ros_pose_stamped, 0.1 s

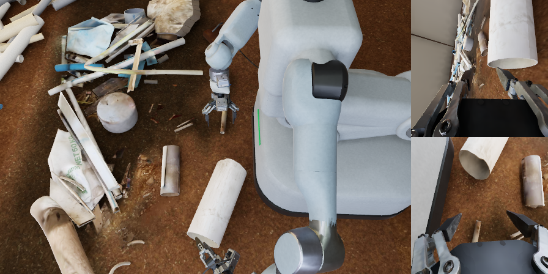R 177 -66 129, -6 46 -89, 99 15 1, 101. L 245 416 151, 49 -78 -38, -50 11 -86, 51. Camera 226 683 1304, 1 -51 -86, -100 -2 0
right_pose: {position: {x: 0.1773, y: -0.0657, z: 0.1286}, orientation: {x: -0.632, y: -0.737, z: -0.159, w: 0.178}}
right_gripper: {position: 0.1014}
left_pose: {position: {x: 0.2452, y: 0.4164, z: 0.1508}, orientation: {x: -0.373, y: 0.743, z: -0.553, w: 0.051}}
left_gripper: {position: 0.0512}

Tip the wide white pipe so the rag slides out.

right_pose: {position: {x: 0.1735, y: -0.0619, z: 0.1263}, orientation: {x: -0.623, y: -0.746, z: -0.154, w: 0.178}}
left_pose: {position: {x: 0.2420, y: 0.4193, z: 0.1455}, orientation: {x: -0.357, y: 0.756, z: -0.547, w: 0.050}}
left_gripper: {position: 0.0503}
